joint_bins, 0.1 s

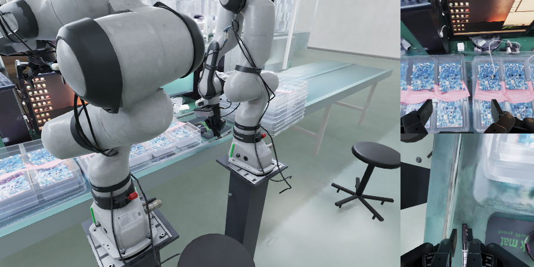R joints -4 0 -6 -172 -12 158 -98, 238 -343 34, -23 -3 -97, 96 17 -24, 20. L joints 7 -64 4 -163 -2 128 11, 353 354 410, 50 0 -87, -1 -100 0, 89. Camera -581 424 647, 69 -54 -48, -62 -79 1

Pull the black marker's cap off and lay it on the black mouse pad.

128 130 127 128 127 130 130 57 128 128 128 128 128 128 128 255
